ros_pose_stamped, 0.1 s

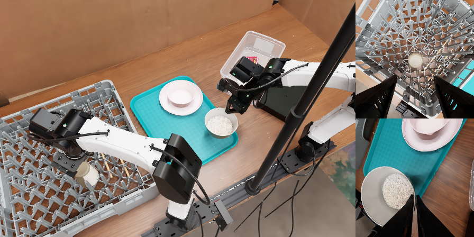R 249 -66 119, 20 35 -92, 51 -84 -21, 3. L 271 471 212, 27 19 -95, 59 -81 0, 73. Camera -155 363 941, 47 -25 -84, -47 -88 0
right_pose: {position: {x: 0.2491, y: -0.0659, z: 0.1193}, orientation: {x: -0.947, y: -0.246, z: -0.144, w: 0.148}}
right_gripper: {position: 0.0032}
left_pose: {position: {x: 0.2706, y: 0.4707, z: 0.2115}, orientation: {x: -0.938, y: -0.305, z: -0.158, w: 0.050}}
left_gripper: {position: 0.0725}

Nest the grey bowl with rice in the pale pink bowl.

right_pose: {position: {x: 0.2616, y: -0.0646, z: 0.1191}, orientation: {x: -0.947, y: -0.246, z: -0.144, w: 0.147}}
right_gripper: {position: 0.0000}
left_pose: {position: {x: 0.2707, y: 0.4706, z: 0.2114}, orientation: {x: -0.938, y: -0.306, z: -0.157, w: 0.050}}
left_gripper: {position: 0.0729}
